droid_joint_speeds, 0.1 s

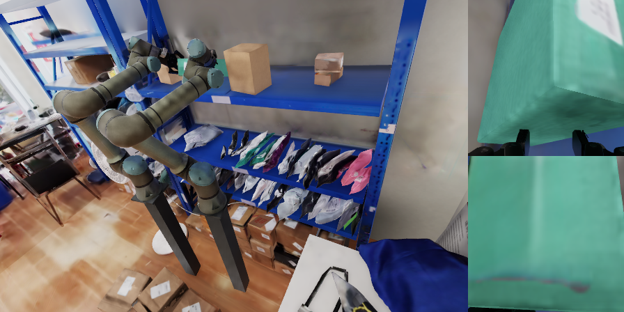R joints 65 -120 110 -132 -57 80, 495 -133 98, 82 23 -53, 56 -9 83, 44. L joints 77 -99 93 -127 -121 -93, 536 78 96, 44 -64 -63, -75 13 -65, 44. Camera -687 -790 470, 70 40 -59, 36 -91 -19

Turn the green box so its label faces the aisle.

[-0.03, -0.03, 0.25, -0.42, 0.09, 0.04, 0.51, 0.00, -0.04, 0.22, -0.36, 0.01, 0.07, 0.50]
